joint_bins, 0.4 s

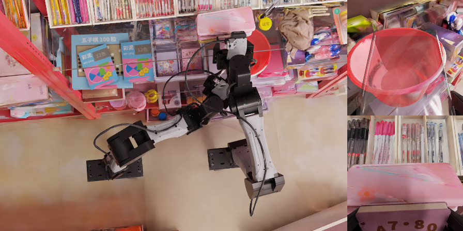R joints 9 60 70 -32 9 3, 342 -201 353, 93 -1 -38, 0 -100 2, 75. L joints -68 104 58 26 -25 -6, 262 -213 162, 72 -62 -30, -66 -75 -4, 81. Camera -99 16 1636, 17 -2 -99, -9 -100 0

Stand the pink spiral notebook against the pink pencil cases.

129 140 124 140 130 129 160 132 166 163 146 119 153 172
